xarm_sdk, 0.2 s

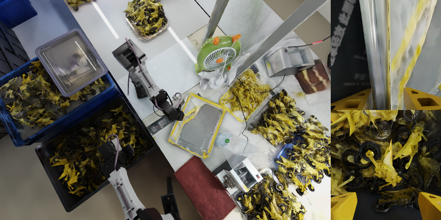R -179 2 61, -4 15 -99, 95 32 1, 63. L 187 119 30, 50 -40 -77, 60 -48 64, 29. Camera 71 20 955, 5 18 -98, 97 -26 0
right.set_servo_cartesian([-178.8, 1.9, 60.5, 179.6, -9.1, 108.7])
right.set_gripper_position(569)
left.set_servo_cartesian([186.9, 118.8, 29.7, 140.4, 0.1, 51.6])
left.set_gripper_position(267)

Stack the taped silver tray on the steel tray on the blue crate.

right.set_servo_cartesian([-177.5, -0.7, 63.6, 180.0, -8.8, 108.6])
right.set_gripper_position(577)
left.set_servo_cartesian([186.3, 121.2, 23.9, 140.9, -0.2, 51.6])
left.set_gripper_position(179)
